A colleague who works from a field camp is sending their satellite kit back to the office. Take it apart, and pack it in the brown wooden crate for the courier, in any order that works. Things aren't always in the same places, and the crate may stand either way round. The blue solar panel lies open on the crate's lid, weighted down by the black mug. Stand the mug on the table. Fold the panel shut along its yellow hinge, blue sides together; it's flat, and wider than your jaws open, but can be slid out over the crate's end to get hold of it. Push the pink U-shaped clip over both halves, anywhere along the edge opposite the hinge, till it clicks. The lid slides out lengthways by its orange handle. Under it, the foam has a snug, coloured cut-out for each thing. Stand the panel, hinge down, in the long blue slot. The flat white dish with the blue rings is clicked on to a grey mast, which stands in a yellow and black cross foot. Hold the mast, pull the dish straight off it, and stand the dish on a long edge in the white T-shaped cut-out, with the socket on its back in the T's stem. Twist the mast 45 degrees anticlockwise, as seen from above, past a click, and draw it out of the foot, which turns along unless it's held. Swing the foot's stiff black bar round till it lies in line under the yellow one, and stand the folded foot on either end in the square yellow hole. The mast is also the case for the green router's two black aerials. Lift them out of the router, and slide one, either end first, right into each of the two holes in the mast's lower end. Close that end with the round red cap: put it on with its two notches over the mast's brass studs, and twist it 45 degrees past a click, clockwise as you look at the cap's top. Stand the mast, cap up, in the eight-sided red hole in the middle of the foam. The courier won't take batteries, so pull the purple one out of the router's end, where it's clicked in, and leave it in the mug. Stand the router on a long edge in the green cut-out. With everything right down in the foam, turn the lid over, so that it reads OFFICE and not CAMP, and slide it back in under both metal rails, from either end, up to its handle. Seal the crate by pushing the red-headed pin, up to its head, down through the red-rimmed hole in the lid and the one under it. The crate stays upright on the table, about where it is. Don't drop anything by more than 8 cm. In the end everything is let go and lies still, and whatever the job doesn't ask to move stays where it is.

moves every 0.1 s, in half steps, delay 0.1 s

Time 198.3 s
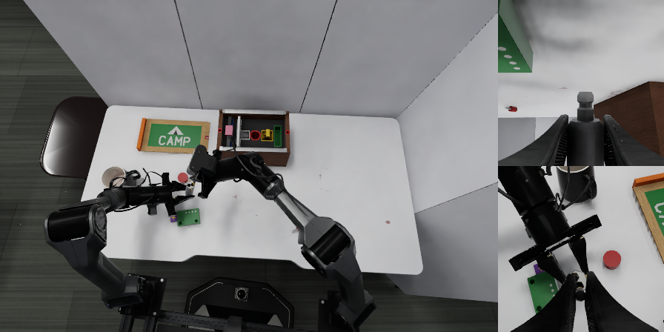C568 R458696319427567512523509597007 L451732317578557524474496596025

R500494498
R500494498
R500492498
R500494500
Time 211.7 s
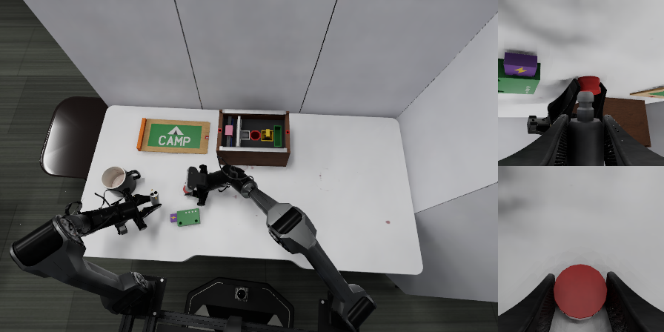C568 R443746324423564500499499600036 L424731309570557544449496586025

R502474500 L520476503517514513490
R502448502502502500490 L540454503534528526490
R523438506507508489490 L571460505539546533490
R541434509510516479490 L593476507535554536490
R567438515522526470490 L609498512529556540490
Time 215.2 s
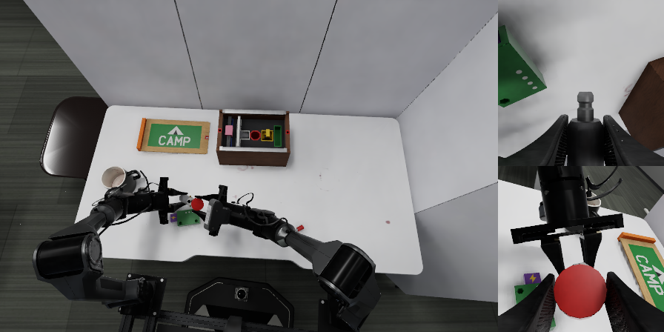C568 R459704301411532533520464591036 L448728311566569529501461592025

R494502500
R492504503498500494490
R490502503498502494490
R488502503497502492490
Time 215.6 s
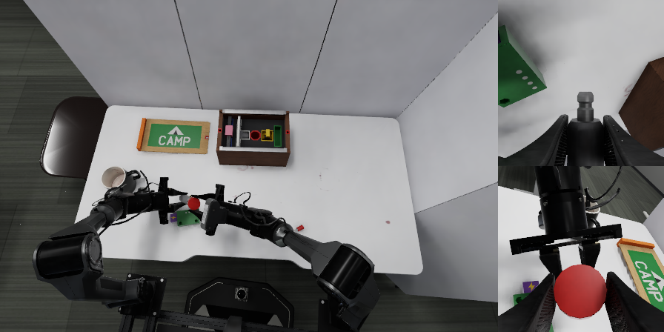C568 R457703301411532532521465591036 L448728311566569529501461592025

R488502501499502492490
R490502503499502492490
R490502503499502492490
R490502505497502492490
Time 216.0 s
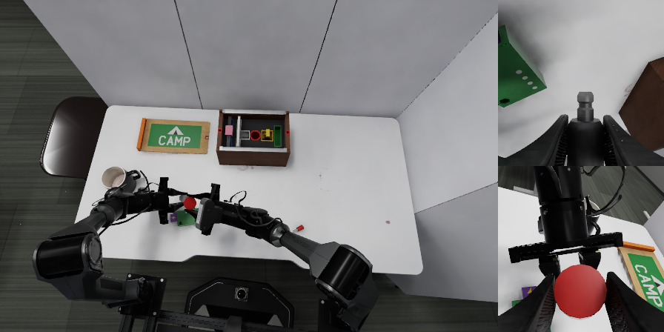C568 R454701301411533533520464591036 L448728311566569529501461592025

R492504505498502494490
R500512506498502494490
R507520508498502494490
R509524509497504492490
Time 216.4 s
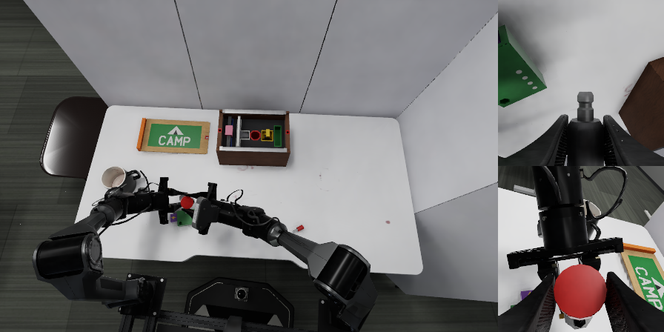C568 R453701301412534532519464591036 L448728311566569529501461592025

R509526509498504494490
R511524509498502494490
R509524509498502494490
R509524511
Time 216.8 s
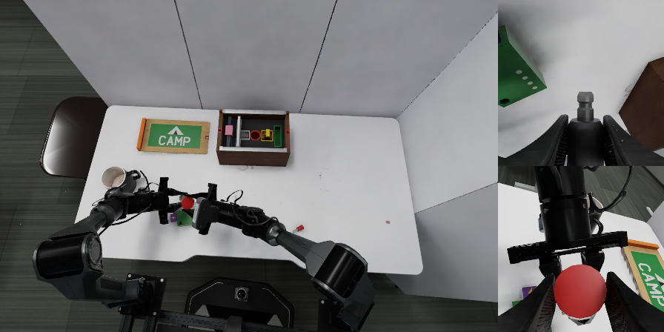C568 R453703301412536532519464591036 L448728311566569529501461592025

R509522511
R511518511
R511516511
R511514509
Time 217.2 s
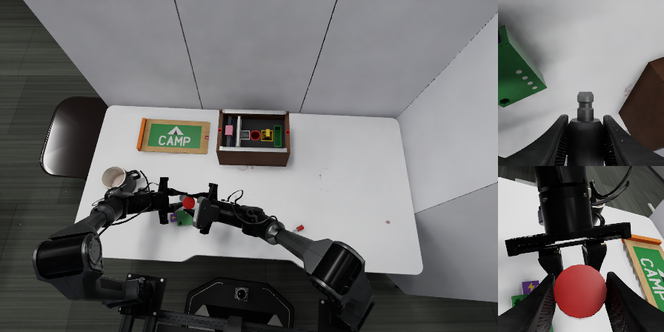C568 R453706302413537532519465592036 L448728311566569529501461592025

R511518509
R511520509
R513522511498502502490
R513524511498500504490
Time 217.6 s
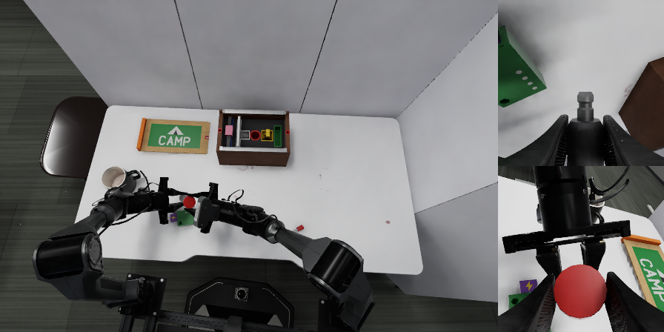C568 R453707303412536532519464591036 L447728311566569529501461592025

R513528511496500506490
R513528511
R513528511496500504490 L504496498
R511530511497498508490 L506496498
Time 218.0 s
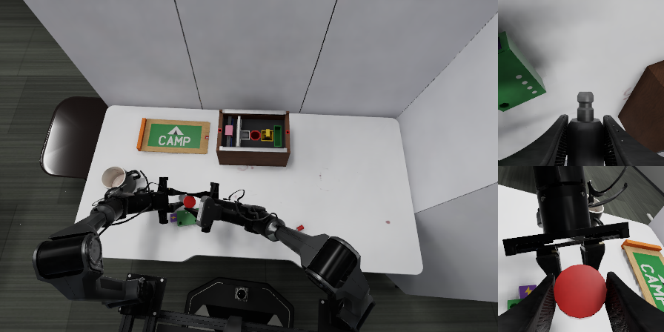C568 R453707303410531530519465592036 L447729312565570530500461592025

R511532511497496512490 L506496496
R511532513497496512490 L508496495
R505532512497496510490 L510494495
R499534510496496506490 L510494495
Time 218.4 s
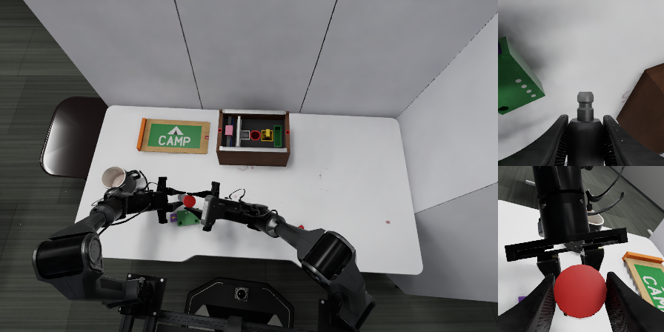C568 R453707304406521526519467593036 L446729312563571531499460592025

R497532508498498504490 L512494493500504496490
R494528506498498504490 L515492491500506494490
R498528506 L519492491498506494490
R501528508 L521490488497508492490
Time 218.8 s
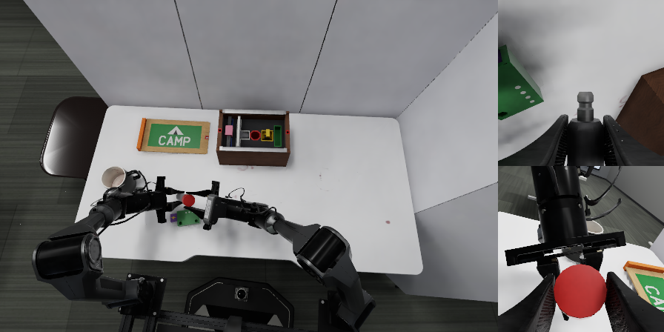C568 R452708304404514524519468593036 L444729313562572532498460592025

R501526508498502494490 L521490488499508492490
R502528506497502492490 L523490488499508492490
R502528506497502492490 L523490486499510492490
R502528506497502492490 L523490486499510492490
R502528506497502492490 L523490486499510492490
R502528504497502492490 L523490486499510492490
R502528504499496490490 L523492486499510492490
R502526504503492488490 L523490486499510492490
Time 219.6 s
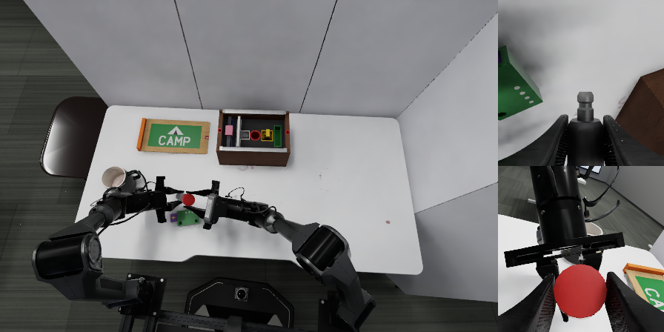C568 R452708305404513524519468593036 L444729313562572533498460592025

R504524502505488486490 L523490486499510492490
R504524502505486486490 L523492486499510492490
R504524502505486486490 L523492488500510494490
R506526502507486483490 L521492488500508494490
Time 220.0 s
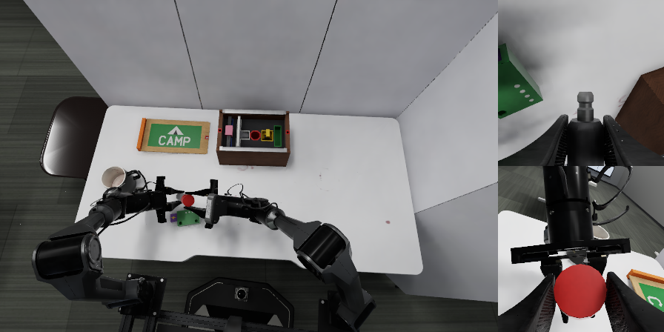C568 R452707304402514516510463592036 L444729313562571532498460592025

R506524504507488483490 L521492488500508494490
R508524505507488485490 L519494489500508494490
R507524508499500490490 L517494491500508494490
R505524508492510495490 L515494491500506496490
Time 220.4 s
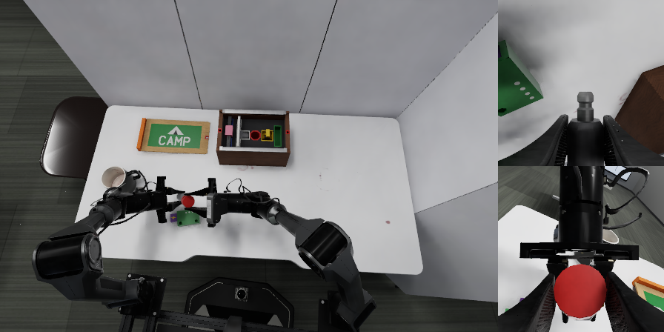C568 R452707303402518509500457591036 L445729313563571532498460592025

R505526510488516497490 L515494491500506496490
R507526514486520499490 L515496491500506496490
R505526512488522499490 L515496491500506496490
R505526510488522499490 L517494489500506496490
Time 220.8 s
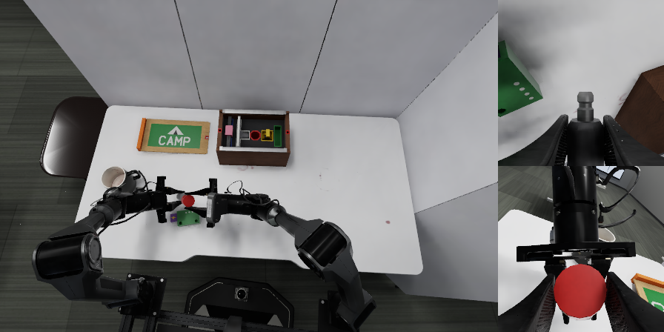C568 R452707304402515513507462592036 L445729313563571532498460592025

R505526508488522497490 L517494489500508496490
R505524508486522497490 L517494489500508494490
R504524506486520497490 L519494489500508494490
R504524506488520497490 L519494489500508494490
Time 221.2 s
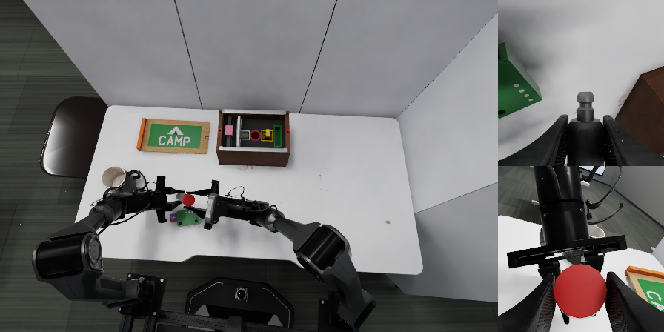C568 R452707304403512523518469593036 L445729313562571532498460592025

R502524504488520499490 L519494489498508494490
R502524504488520499490 L519494489498508494490
R502524502488520499490 L519494487498508494490
R502524500486518499490 L521494484498508494490
